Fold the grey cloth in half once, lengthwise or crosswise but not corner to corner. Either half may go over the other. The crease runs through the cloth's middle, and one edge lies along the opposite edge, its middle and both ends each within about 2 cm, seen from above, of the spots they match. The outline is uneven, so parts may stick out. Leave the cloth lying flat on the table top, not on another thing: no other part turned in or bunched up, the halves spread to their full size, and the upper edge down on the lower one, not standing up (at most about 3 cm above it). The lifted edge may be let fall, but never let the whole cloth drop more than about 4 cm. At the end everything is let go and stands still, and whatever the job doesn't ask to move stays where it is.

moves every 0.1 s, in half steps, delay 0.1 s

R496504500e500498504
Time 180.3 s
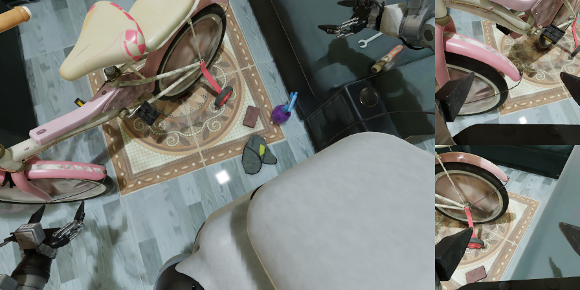C579 R580663385436556554564500577102e666627264 L402667251494559580600499508101e471635128

R483518501498496496500e500492519
R460538500495490492500e502482542
R443558499493486488500e499472561
R431578493490482486500e495466578
R422596485487478482500e487462594
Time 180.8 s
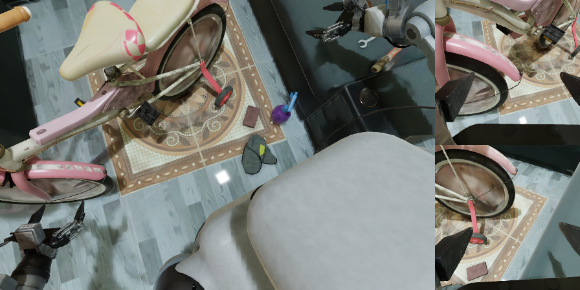C579 R569674384436562545556499583102e664622276 L402667251494559580600499508101e471635128

R415614474487476480500e477460606
R413628461486472477500e466460616
R415642443484470473500e452464623
R423652431485468471500e437468628
R429656414487466472500e423476627
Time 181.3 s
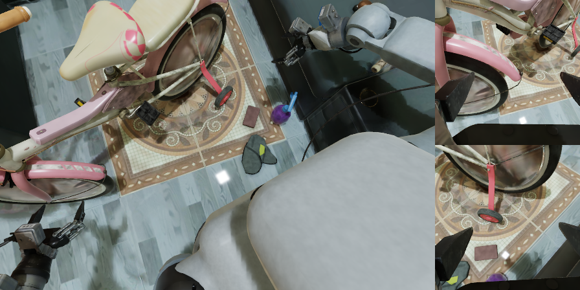C579 R546707373443579520533499594102e654613305 L402667251494559580600499508101e471635128

R448658403489464469500e410478623
R465654395489462469500e395486616
R480648390491462470500e385498605
R497640389492464471500e378506593
R506628390494462472500e374512581
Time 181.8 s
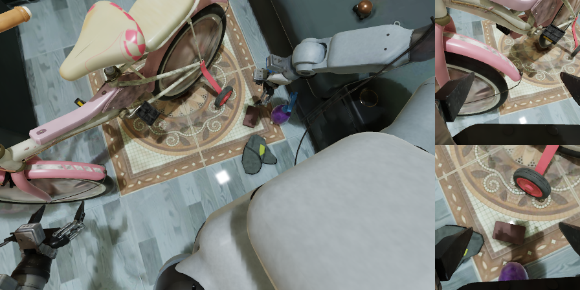C579 R537741349461592499503502600102e631610332 L402667251494559580600499508101e471635128

R518616398497462475500e374520567
R524600406498464477500e379522551
R530586417499468480500e386524536
R527572432500470486500e397524527
R527558443500474488500e413522518
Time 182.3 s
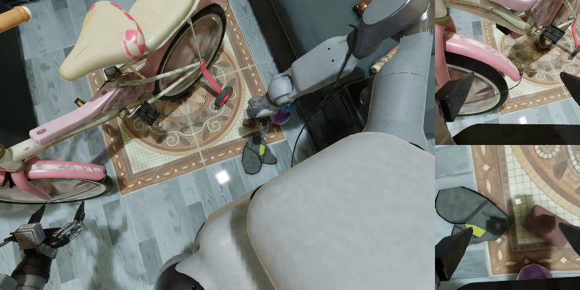C579 R542769323483598487470507595102e598615347 L402667251494559580600499508101e471635128

R524544459502480489500e430520510
R518530469500484493500e449516505
R512518481500490496500e470510502
R505508496e487504501
hold
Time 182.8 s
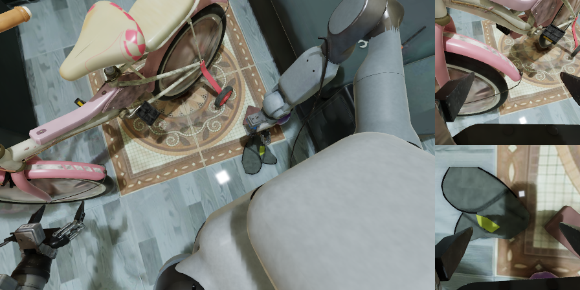C579 R545776317490599487459508591102e585619349 L402667251494559580600499508101e471635128

hold
hold
hold
R503518509499502497460
R505536518500504496460
R502546523502504497460
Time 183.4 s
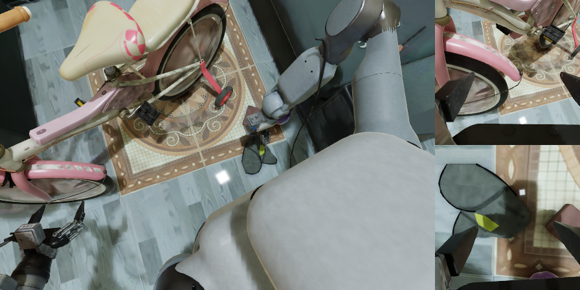C579 R546778318491599487460509591081e584620349 L402667251494559580600499508101e471635128

R501546520501504498460
R500528512500502500471e468514498
R499524509501502498484e461510498
R501526513
R502526511
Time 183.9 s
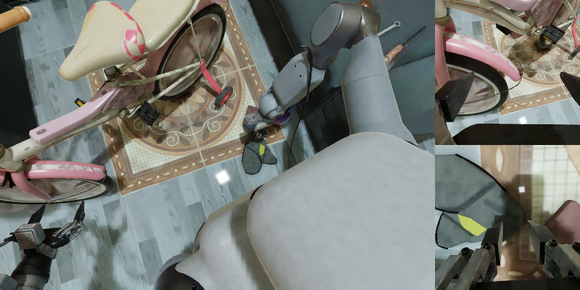C579 R546788321493599488462508592031e577626348 L402667251494559580600499508101e471635128

R503522507
R501518503e471510498
R499516502498502499500e466506497
R501514506
R501510506
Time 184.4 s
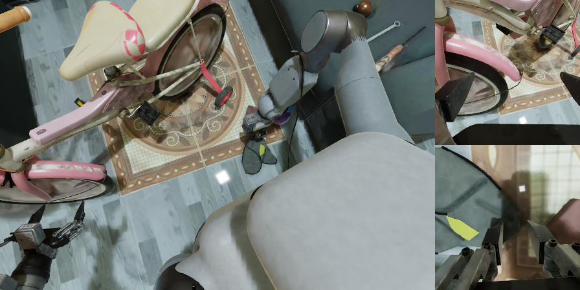C579 R547792323494599488463509592031e572630347 L402667251494559580600499508101e471635128

R501510498
R498512499e476506497
R498510499e472502496
R501504503503498499469
R502500504503500499469
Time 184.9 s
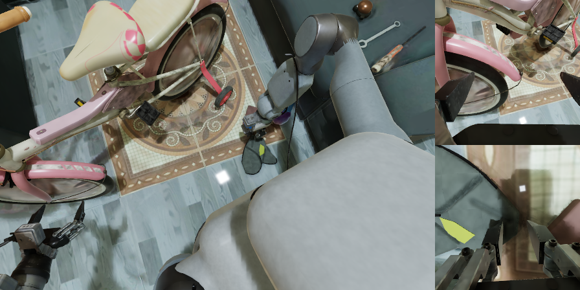C579 R547794323494599488463509592019e569631347 L402667251494559580600499508101e471635128

R500498500500500500482
R500498500500500500491
R500500500500500500491
R500500500500500500491
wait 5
R500474496
R500450488
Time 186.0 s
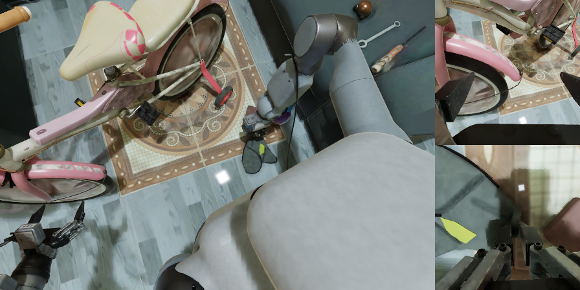C579 R547793322494599488462509592011e569628347 L402667251494559580600499508101e471635128

R508430472501496503491
R518422454502492504491
R527430432503490502491e504442505
R529440418503488502491e497458501
R532462416503486502491
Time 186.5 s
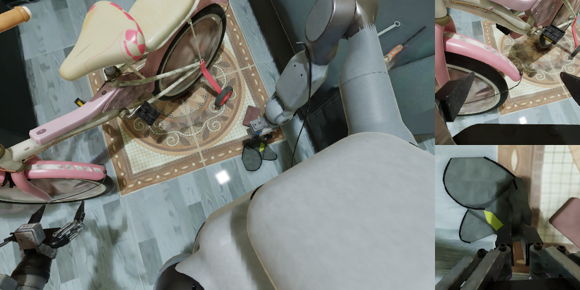C579 R550777314492599492457504590010e571617349 L402667251494559580600499508101e471635128

R532480421503488502491
R529490433502492501491
R526504434502490501491
R525514435503488502491
R524514440502492501491
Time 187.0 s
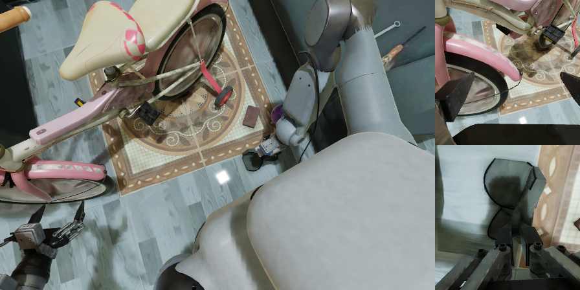C579 R557775296490599496447498585010e570621348 L402667251494559580600499508101e471635128

R521520452500494500491
R515524462500494500491e478544490
R513524468502494501491e478540490
R511518476
R510518480
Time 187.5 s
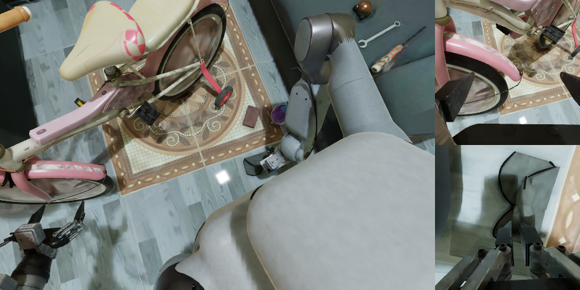C579 R561779288489599497444497583010e567631346 L402667251494559580600499508101e471635128

R505516489500498500491
R501516491
R500514493
R500512493
R500512493
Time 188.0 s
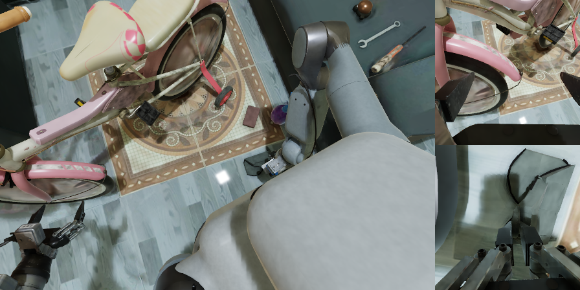C579 R562783285490599497443497582010e566636345 L402667251494559580600499508101e471635128

R500512493502498501491
R498506496
R497502498
R496500500
hold
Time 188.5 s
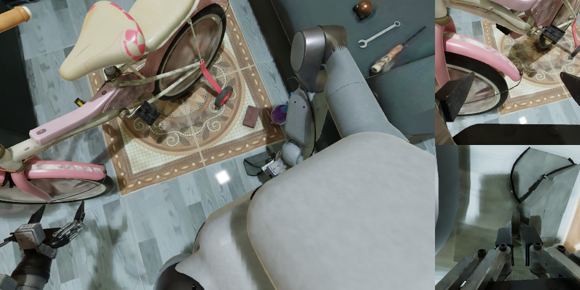C579 R563784284490599497443496582010e566638345 L402667251494559580600499508101e471635128

hold
hold
hold
R503504492500498500514
R505508484500498500513
R508500477498500499518
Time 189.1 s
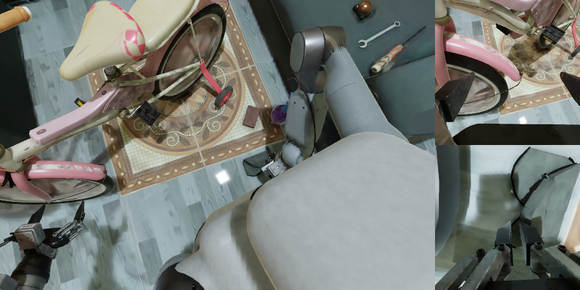C579 R563785283489599497442496581015e566638344 L402667251494559580600499508101e471635128

R509490475498500499511
R504458486500500500516
R503430499500500500512
R491420532498500499540
R480422556498500499540
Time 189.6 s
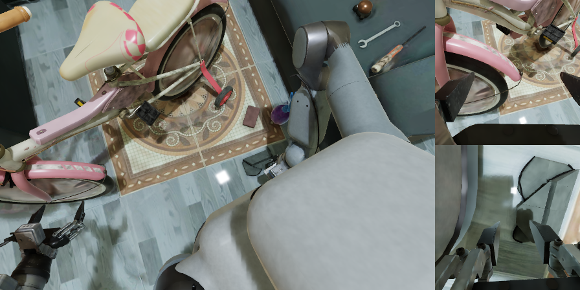C579 R563776281490599497441496581044e566634346 L402667251494559580600499508101e471635128

R482454543502502501540
R495484511500502500533
R505496496498502499521
R502498501500500500510
hold
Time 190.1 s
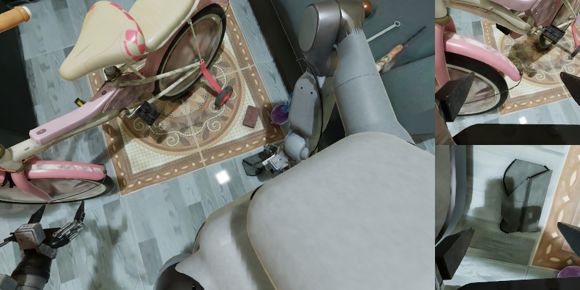C579 R561768287489599497442496581101e567621348 L402667251494559580600499508101e471635128

hold
hold
hold
hold
hold
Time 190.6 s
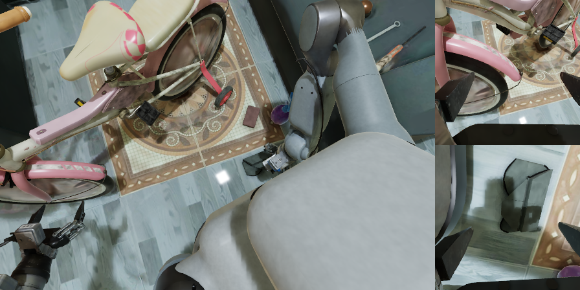C579 R561768287490599497442496581101e567621348 L402667251494559580600499508101e471635128

hold
hold
hold
hold
hold
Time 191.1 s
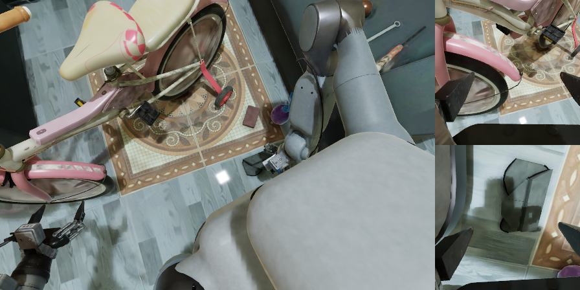C579 R561768287489599497442496581101e567621348 L402667251494559580600499508101e471635128

hold
hold
hold
hold
hold
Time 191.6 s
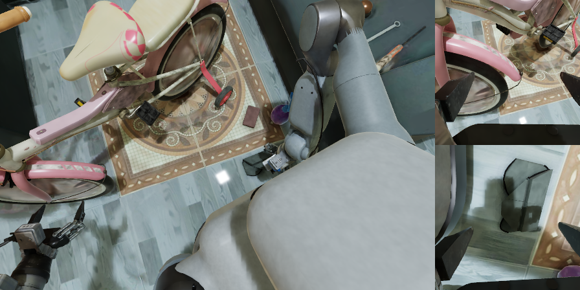C579 R561768287489599497442496581101e567621348 L402667251494559580600499508101e471635128

done
